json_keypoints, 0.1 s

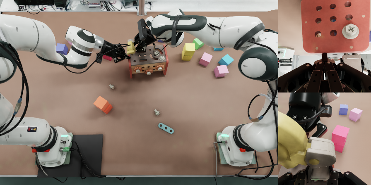R 519 69 180, -8 73 -68, 99 12 0, 38. L 459 94 172, -6 -82 -57, 100 -7 0, 1. Camera -87 27 1040, 35 0 -94, 0 -100 0
{"right": {"points": [529.0, -18.3, 262.0, 490.1, 65.5, 180.1, 547.9, 72.4, 180.4]}, "left": {"points": [466.1, 192.6, 240.5, 469.6, 93.7, 171.8, 449.1, 95.1, 171.8]}}

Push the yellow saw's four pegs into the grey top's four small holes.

{"right": {"points": [529.1, -22.6, 256.4, 508.7, 66.6, 178.1, 528.5, 68.9, 178.1]}, "left": {"points": [466.4, 192.1, 231.1, 469.4, 93.7, 161.8, 449.4, 95.0, 162.0]}}
